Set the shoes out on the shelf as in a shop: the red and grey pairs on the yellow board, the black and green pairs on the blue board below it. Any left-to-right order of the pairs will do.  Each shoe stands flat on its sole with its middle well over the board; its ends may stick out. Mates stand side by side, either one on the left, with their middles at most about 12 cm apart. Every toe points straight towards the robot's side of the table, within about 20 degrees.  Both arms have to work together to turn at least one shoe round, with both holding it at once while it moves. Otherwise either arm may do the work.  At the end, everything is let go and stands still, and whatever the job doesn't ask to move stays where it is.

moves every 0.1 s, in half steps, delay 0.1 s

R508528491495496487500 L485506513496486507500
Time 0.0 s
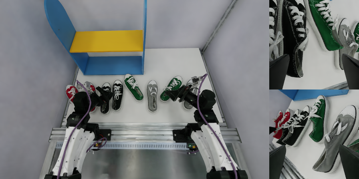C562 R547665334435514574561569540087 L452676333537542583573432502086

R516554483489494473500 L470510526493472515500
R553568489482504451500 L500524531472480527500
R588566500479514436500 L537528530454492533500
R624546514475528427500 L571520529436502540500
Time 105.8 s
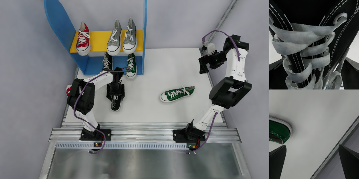C562 R613672376477589539587500550085 L461711339499600495600502509074

L627446482516416499490
L640456468514412501490
L642462465512408501490
L642470467512408501490
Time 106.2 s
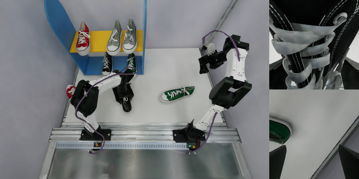C562 R613672376477589539587500550085 L479708333498600497592503540074

L640482468510410500490
L628496474511430498490
L619502480511448496490
L582512497511468494490
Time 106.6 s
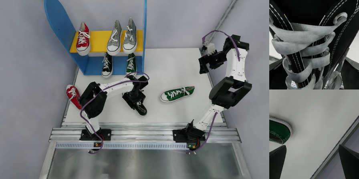C562 R613672376477589539587500550085 L500709325498600499574503567074

L557522512513480495490
L525526516511486496490
L506528511506490501490
L497520505505494503490
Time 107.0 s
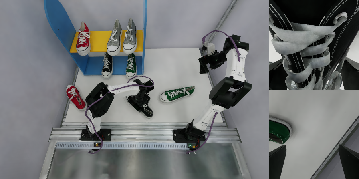C562 R613672376477589539587500550085 L507714323499600500568501573074

L493512503505496505490
L493512505505496505490
L493512503503496505490
L491510502503498507490
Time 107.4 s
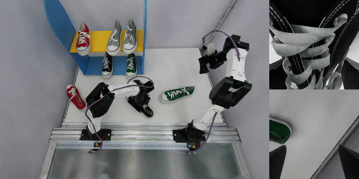C562 R613672376477589539587500550085 L508714323499600500567500574074

L489510502503498507490
L473500490497498514514
L457490479493498521513
L456448476491498523513
L457404479493498521500
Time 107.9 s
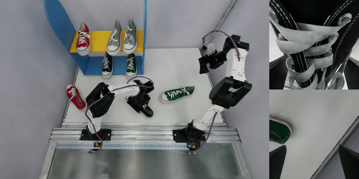C562 R613672376477589539587500550085 L506714322497600499567503574085

L474372497503514513500
L489356514513530505500
R502500502 L496378528526566503500
R501498504 L499406533533596507500
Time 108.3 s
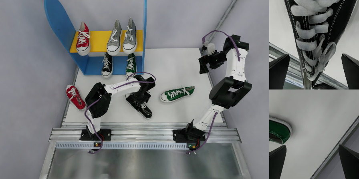C562 R613672376477589539587500550085 L505702323493600499570505571086

R497494516510500500500 L504436531543624511500
R494490527518500500500 L512450531548638512500
R454494503524500503500 L524450532554648505500
R416494474527498508500 L536444534559650494500
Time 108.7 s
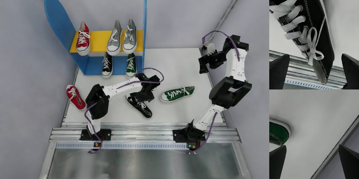C562 R613674377477588541587500549085 L507696326494598517596502526086

R371488434530498513500 L531440525558652486500
R346474426536494514500 L532438521558652478500
R339480423537496516500 L532440513556654469500
R340492423533500519500 L538440502549656461500
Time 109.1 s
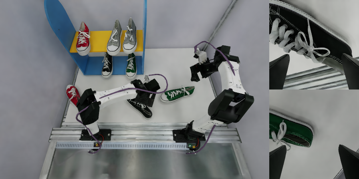C562 R595676363472584546586500551085 L508694326516594531591499458086

R346502424530504521500 L535444489541660453500
R350506427528508520500 L534444485536660446500
R357504431531514519500 L518450481527656440500
R364502436533518517500 L510452471520656437500
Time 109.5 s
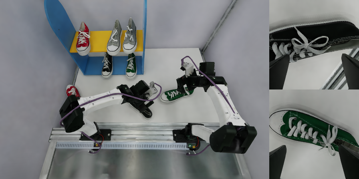C562 R569678346463576553583501556085 L507692322548586518543495410086

R366498445535520520500 L501454465511648437500
R367494451536520522500 L492456461503642437500
R359492450535516528500 L487456456494630443500
R352490446534512532500 L486452460485620448500
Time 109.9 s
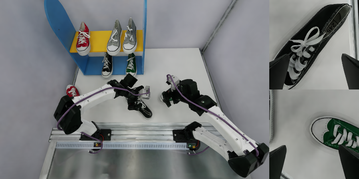C562 R544681330453566559578500562085 L503691321565573481481492402086

R362498438525502528500 L506444483484600450500
R371504434520492523500 L514440501486586452500
R414516463513498515500 L529456518490560459500
R450526487510504510500 L535474528495540464500
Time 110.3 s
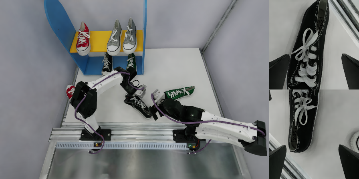C562 R521684313440557556568500573085 L503689324559562448439492421086

R485528511507512508500 L523488507495520474500
R498524518507514506500 L513494497494510480500
R501512516505512505500 L507490487491504484500
R499504516505510505500 L505486485490502488500
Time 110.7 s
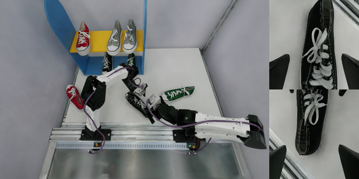C562 R519690311440557556568499573085 L505692327556558441429497430086

R497496516505510505500 L505486485488500489500
R497496516507510506500 L505484487488498491500
R497496514507508506500 L505484487488498491500
R497498514505508505500 L505482487488498491500
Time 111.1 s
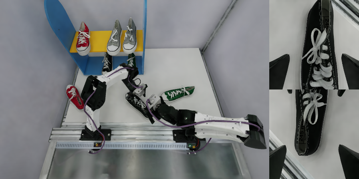C562 R519690311441557557569499573085 L505692327556557440428498431086

R498498512505506503500 L505482487490498492500
R498498508503504503500 L504484489490498492500
R499498506 L504488493493498494500
L503492497495498497500
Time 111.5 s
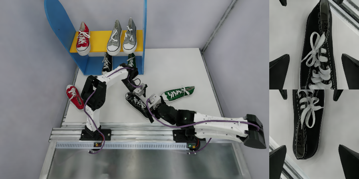C562 R518690313441554560571499571085 L506691325558553438428497430086

L500496498
hold
hold
hold
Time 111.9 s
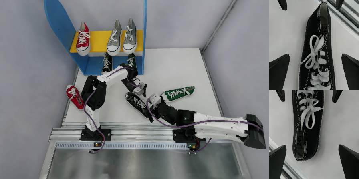C562 R518690313441554560571499570085 L506690325559551437429497430086

hold
R491496504501504504500 L502512511509504496500
R479490510502510509500 L506524520514506491500
R470500508501508506500 L500558520514506493500
R463510502500504502500 L492590519511506496500
R454496505504502511500 L487600512506504501500
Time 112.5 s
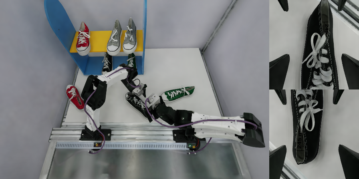C562 R517692314443554562573499568085 L506693325559551437428499431086

R447478509507500524500 L486596509503504503500
R455496511508502528500 L492572510506504501500
R468528507507502524500 L496552509508504502500
R492574500503500507500 L498534510508504500500
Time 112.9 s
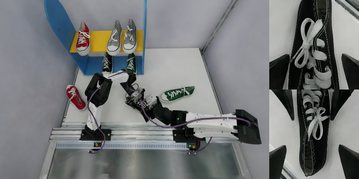C562 R511694315440550563573502568085 L503706325558549435427495431086

R507592495499500496500 L496524507508502502500
R503564497498500498500 L497518505508502502500
R498542498500500500500 L497514505506502501500
R494516501 L496510507506502501500
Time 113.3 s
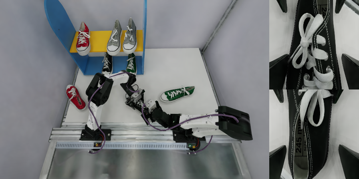C562 R515710314444555562573498568085 L503709325558549435427496432086

R494506501501500504500 L496510507505502503500
R494500501 L497508505505502503500
R494496501 L499508506505502503500
R496498499 L497508505505502503500
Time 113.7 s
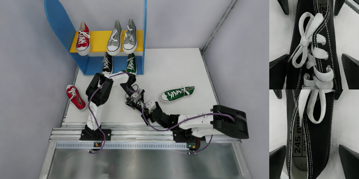C562 R515712314444555562573498568085 L503709325558549435427496432086

L497508503505502503500
R507504497499500494460 L494502501501502504460
R515510495496500489460 L493496494499502506460
R518500494497500487460 L492478490495500505460
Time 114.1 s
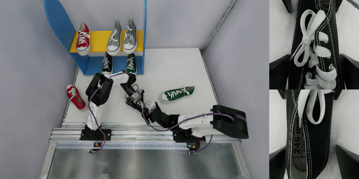C562 R514712313443555562573499568070 L503709326558551436427498432080

R523488497497502483460 L486466487494502509460
R519468498499500487460 L488450489494502509460
R512450501500500490460 L487436493496502509490
R495442497503488497490 L496438507503496507490
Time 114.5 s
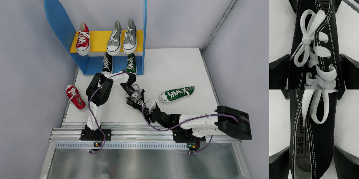C562 R515709313444556560573500568064 L504707325559549435427498432080

R477436493506476501490 L502442521507488506490
R471446490506458501490 L500454527509474506490
R466454485505442503490 L501462533509462504490
R466462485505432503490 L492468529507448504490
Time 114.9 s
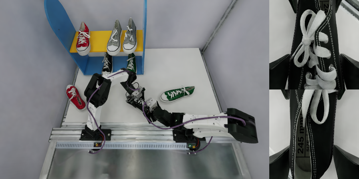C562 R516705313442557559571500570064 L505703326561550438429498430080

R464466484507424506490 L488470528503442503490
R468468487507422506490 L486468528504438501490
R471470490509422506490 L487468530502438498490
R472472488509420506490 L486468530502436498490
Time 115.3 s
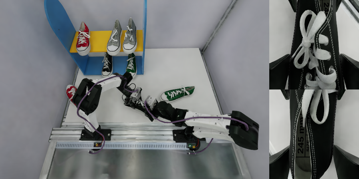C562 R515703315430557543554501584064 L501702324571552453446497416080

R471476492509422506490 L481468531502436498490
R473480494507422504490 L479472530502434498490
R475484493507424504490 L477474530502434498490
R479488493505426503490 L476476526502432498490
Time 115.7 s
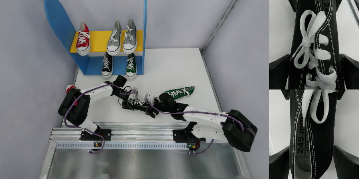C562 R513702317420556524530502595064 L497700323580553472470496405080

R483490492503428503490 L474478525500432500490
R485492493502428502490 L473482523500432500490
R490494492500430500490 L473484523498432502490
R490498488498432500490 L469488520498430502490
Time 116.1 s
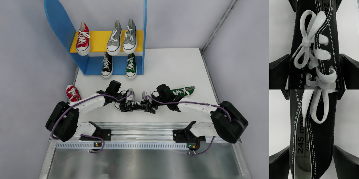C562 R509701321417555503505501600064 L493700323585553495495497400080

R493500484496432499490 L468492518495430503490
R496500481494434499490 L464496517495428503490
R498498479492434498490 L461498518495426503490
R499498477490436500490 L459500518496426501490
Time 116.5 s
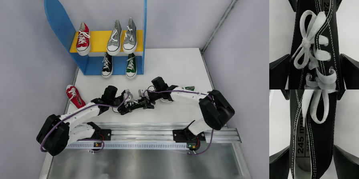C562 R505701325419556482479500598064 L489699322582554517521498402080

R499496475490436500490 L455500517498424502490
R501492476488436499490 L454500517498424502490
R501488474486438497490 L452500516500424502490
R496486481488442498490 L454498513500430500490
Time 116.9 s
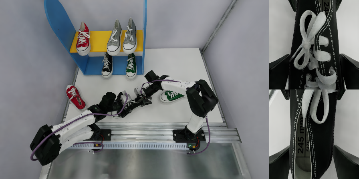C562 R500701328426555462454500589064 L485699321574555538546498411080

R491486484488446498490 L458498507500436498490
R485488493490458498490 L471494502502452498490
R481488504494468501490 L486490497503470497490
R494488499494482499490 L495490497503482495490
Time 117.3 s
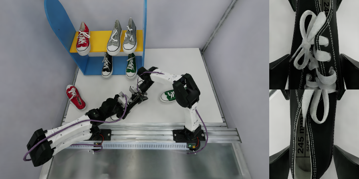C562 R493701331437555446434498575064 L480700321562556555566500425080

R505486497492490498490 L502488498503490495490
R512484490493496496490 L507486497504496493490
R513484495492498498490 L508486500504498493490
R513484495492500498490 L508486502504500493490
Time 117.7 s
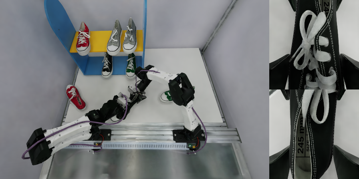C562 R492702331440555442430498571064 L479700321559556558570500429080

R511484494492500498490 L508486500504500493490
R511484494492500498490 L508486502505500495490
R511486494494500499490 L506486501505500495490
R509490494494500499490 L506490501
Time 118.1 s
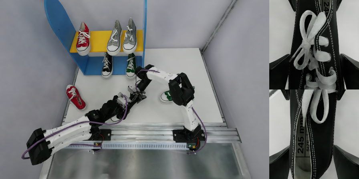C562 R492701331440555441429499571064 L480699321559555559571499429080

R508494493494500499490 L504492501
R507496495 L503494503
R505498495 L502496502
R503502497
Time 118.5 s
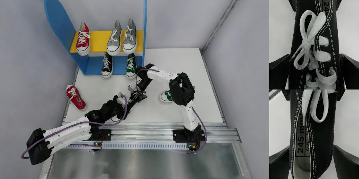C562 R493699331440554441429500571064 L480698320560554559571499429080

R501502496
R501502496
R501502496
R501504496
R501504496
R501502496
R501504496
R501502496
R501502496
R503504497498500498523
R503504497498500498523
